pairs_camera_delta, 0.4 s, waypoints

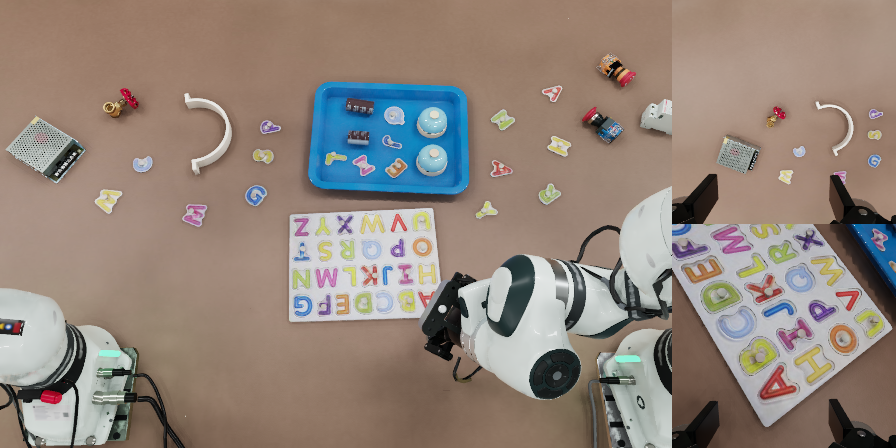R 191 154 994, -23 -10 97, 50 -87 3, 90. L -452 -455 774, 1 36 93, 98 17 -7, 90. Camera 1043, -3 -35 -93

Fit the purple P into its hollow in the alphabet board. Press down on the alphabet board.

R: position x=+0 y=-2 z=-1 rotation rx=+0.1 ry=-0.2 rz=+0.0 | L: position x=+70 y=+3 z=+111 rotation rx=+0.1 ry=+7.4 rz=+22.9
